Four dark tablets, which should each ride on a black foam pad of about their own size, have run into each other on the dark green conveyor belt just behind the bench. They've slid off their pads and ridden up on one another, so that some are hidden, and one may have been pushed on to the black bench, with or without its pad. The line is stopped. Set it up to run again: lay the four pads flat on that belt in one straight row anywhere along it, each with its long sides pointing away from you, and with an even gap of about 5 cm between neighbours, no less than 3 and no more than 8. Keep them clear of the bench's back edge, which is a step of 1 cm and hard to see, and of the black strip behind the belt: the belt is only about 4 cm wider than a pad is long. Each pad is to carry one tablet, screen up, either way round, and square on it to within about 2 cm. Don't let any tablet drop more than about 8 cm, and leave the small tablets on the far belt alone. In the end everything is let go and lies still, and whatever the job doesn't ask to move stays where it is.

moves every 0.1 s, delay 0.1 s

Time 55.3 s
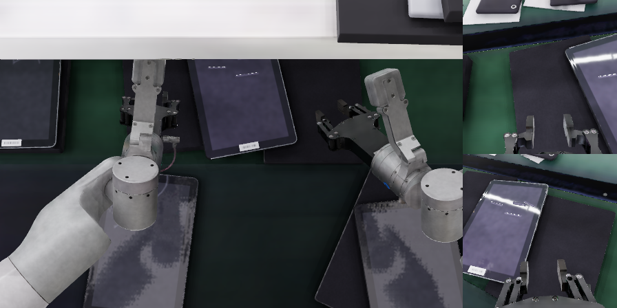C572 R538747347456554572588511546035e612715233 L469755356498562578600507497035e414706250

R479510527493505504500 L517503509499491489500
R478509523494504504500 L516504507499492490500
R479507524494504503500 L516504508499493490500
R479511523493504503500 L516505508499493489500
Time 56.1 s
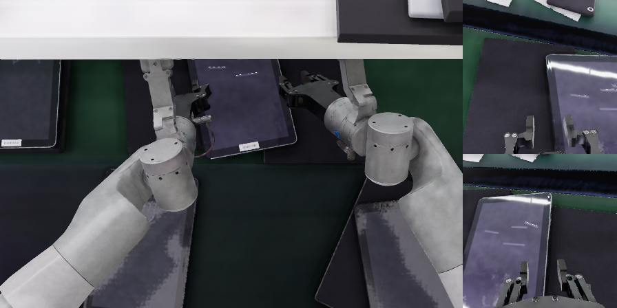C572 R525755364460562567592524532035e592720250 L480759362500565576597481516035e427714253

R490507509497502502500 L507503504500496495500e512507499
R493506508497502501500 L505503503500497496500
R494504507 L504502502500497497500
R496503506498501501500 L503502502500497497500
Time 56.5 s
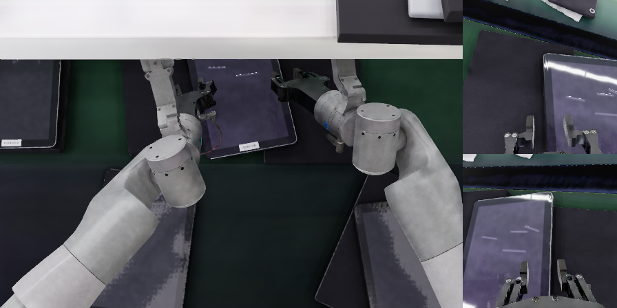C572 R522758367461564566592527529035e586720253 L483760363500566576595475521035e430716253

R495503505 L503502502500498497500
R494503506499501501500 L503502502500498497500
R495503506499501501500 L503502502499498498500
R496501503 L503501501
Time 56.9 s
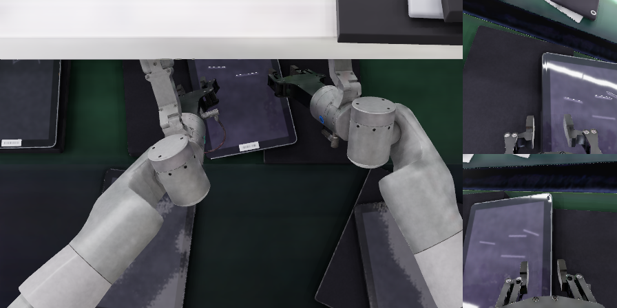C572 R521760369461565565592529526035e584719254 L484761364501566575593472524035e432716253

R497499502 L501499502
R498499501 L499498502
L499498501
L500498501
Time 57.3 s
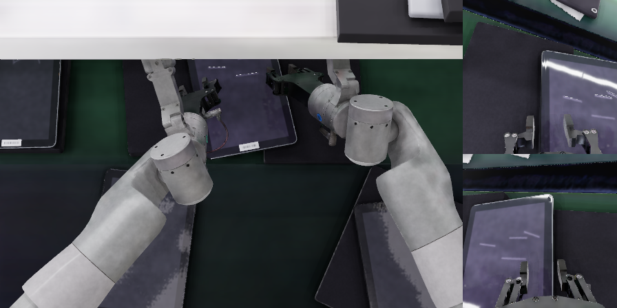C572 R520760369461565565592529526035e583719255 L484762364500566575593471525035e433717254

L500498501
L499498501
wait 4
R499508499 L502507500
R498515499 L505515500
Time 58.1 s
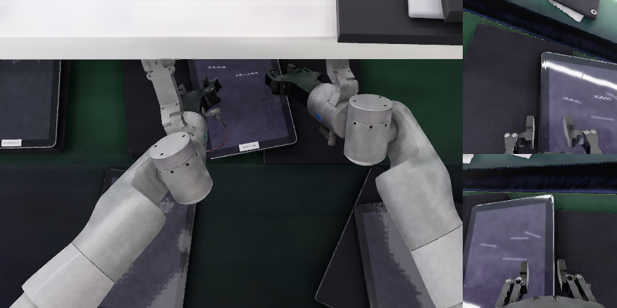C572 R520761370461565565592529526035e583719255 L484761364500566575592471525035e433717254

R498515498 L505515500
R498512498 L504512499
R494506498 L507506500
R490503497 L512503501
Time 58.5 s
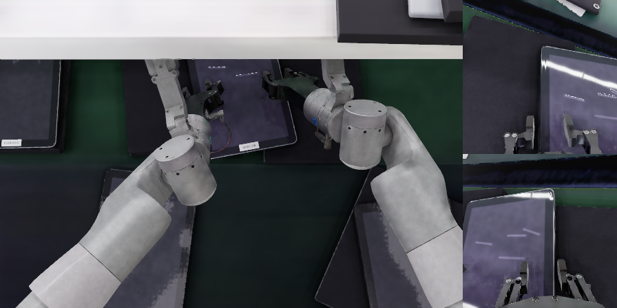C572 R519765369460565565592529526035e582719255 L486766364500566575592471525035e435717254

R491501497 L510501501
R491501496 L508500501
R492497496 L508496500
R492493496 L508491500
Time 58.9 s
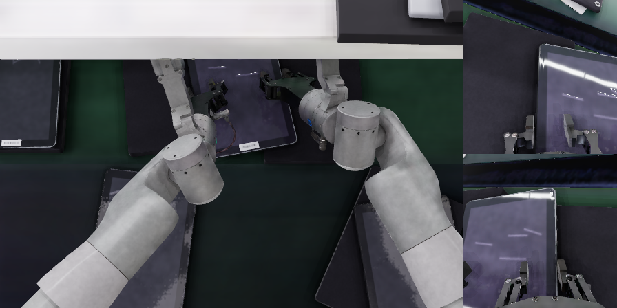C572 R518765370462566566593528525035e581720255 L487767365499567575592473526035e437717255

R493489497 L508487500
R492485498 L508484501502502498500
R492489498 L508488501502502498500
R492493498 L507493501
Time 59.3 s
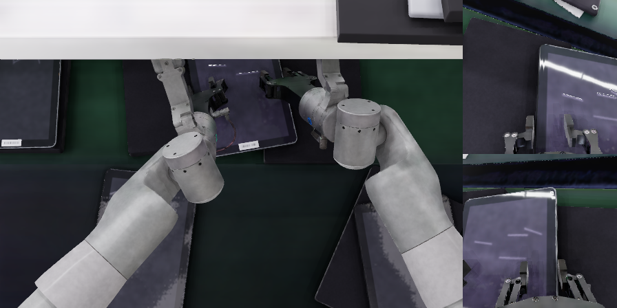C572 R518763369463566565593527525035e581720255 L487764365499566575593473526035e436717255

R493495498 L508496500
R493495498 L508496500
R493496498 L508496500
R493496498 L508496500
R493497498 L507496500
R493497498 L507496500
R493497498 L507497500
R493497498 L507497500
R493497498 L507497500
R493497498 L507497500
R493497498 L507497500
R493497498 L507497500
R493497498 L507497500
R493497498 L507497500
R486494499499500502500 L500494501
R479491499 L493491503500502498500
R468490500500501502500 L482491505500504499500
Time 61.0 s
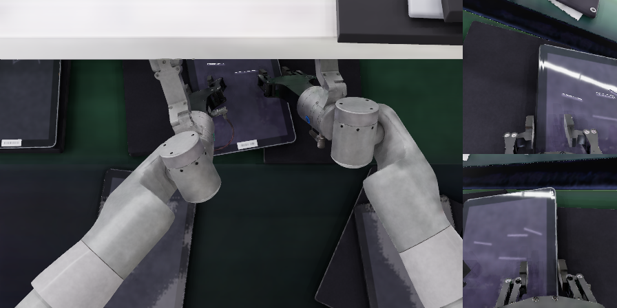C572 R517762369463567565593528524036e579720256 L486762365499567575593472525036e434716255

R461493500500502502500 L475493505501505499500
R455495499500502502500 L469496506501504499500
R455497499501502501500 L469499505501504499500
R467497499e486494509 L481499503501503499500
